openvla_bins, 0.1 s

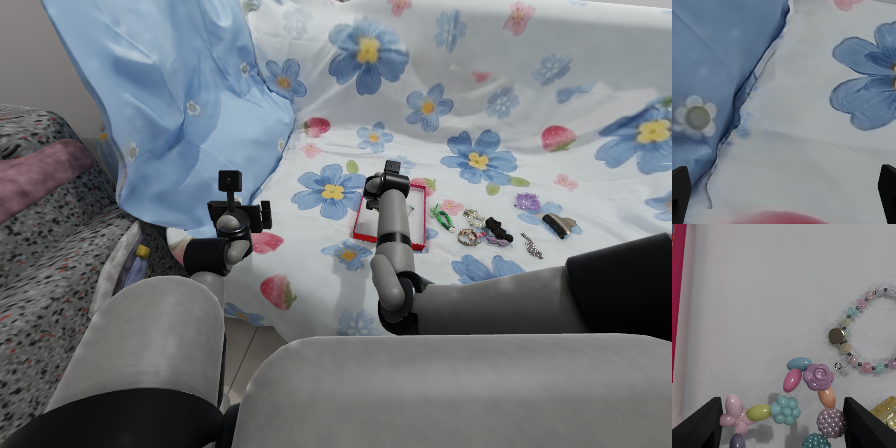R 152 -62 801, 14 8 99, 97 20 -16, 56. L -219 -46 644, -2 -42 91, 100 -1 2, 89. Base. Camera 617, 1 -69 -72

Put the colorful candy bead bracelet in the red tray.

127 138 137 127 129 129 43 128 128 128 128 128 128 252 128 128 128
